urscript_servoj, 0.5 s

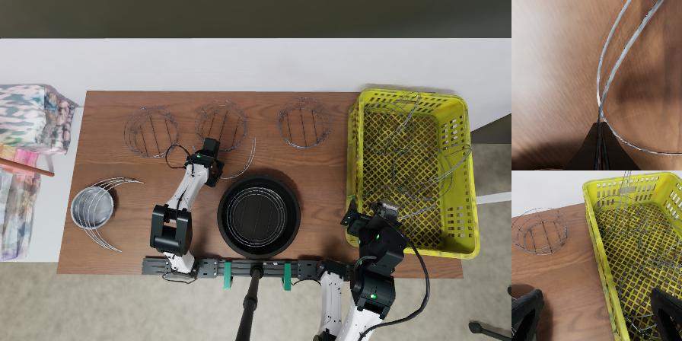R joints -17 42 66 -59 -1 -1, 214 -316 340, 79 -24 -57, -29 -96 0, 90. L joints -12 113 77 -51 2 -77, 361 175 48, 4 -3 -100, 91 -42 5, 2. Camera 149 -1 1102, 22 1 -98, 2 -100 -1
servoj([-0.3050, 0.7405, 1.1565, -1.0263, -0.0241, -0.0093]) # right
rq_move(3) # right
servoj([-0.2105, 1.9724, 1.3450, -0.8924, 0.0295, -1.3359]) # left
rq_move(250) # left

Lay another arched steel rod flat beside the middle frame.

rq_move(1) # right
servoj([-0.2117, 2.0262, 1.2843, -0.8425, 0.0182, -1.3563]) # left
rq_move(255) # left
